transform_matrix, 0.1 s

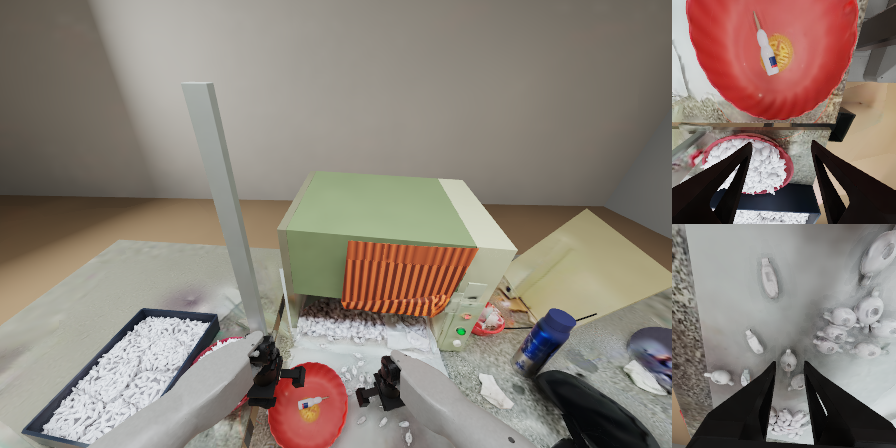R 504 -110 23, -1 0 -100, 96 28 -1, 34. L 471 242 152, 0 0 -100, -100 0 0, 70. Base. Camera 152 60 912, 85 1 -53, 2 -100 2
right matrix: -0.276 0.961 -0.009 0.504 0.961 0.276 0.004 -0.110 0.007 -0.008 -1.000 0.023; gripper: 0.034
left matrix: -0.002 -1.000 0.000 0.471 -1.000 0.002 0.005 0.242 -0.005 0.000 -1.000 0.152; gripper: 0.070
base: 0.000 0.000 0.000

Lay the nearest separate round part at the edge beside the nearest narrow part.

right matrix: -0.276 0.961 -0.009 0.505 0.961 0.276 0.004 -0.111 0.007 -0.008 -1.000 0.019; gripper: 0.035
left matrix: -0.002 -1.000 0.001 0.471 -1.000 0.002 0.005 0.242 -0.005 -0.001 -1.000 0.152
